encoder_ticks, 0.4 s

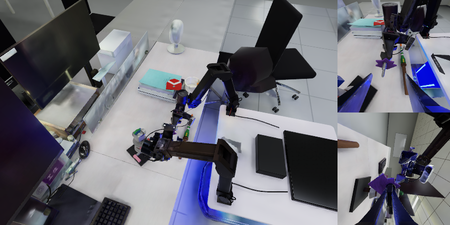R joints 30 113 51 64 -58 -100, 327 46 147, 4 100 -1, -16 2 99, 10. L joints -6 97 75 -57 58 81, 324 124 173, 0 -86 -51, -100 2 -2, 71. Camera 201 627 1023, 16 -60 -79, -97 -26 0
2392,3339,2633,2775,1388,912,10,1984,3149,2906,1400,2708,2973,71

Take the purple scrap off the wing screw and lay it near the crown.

2394,3338,2633,2778,1381,910,0,1934,3169,2895,1496,2706,2888,72
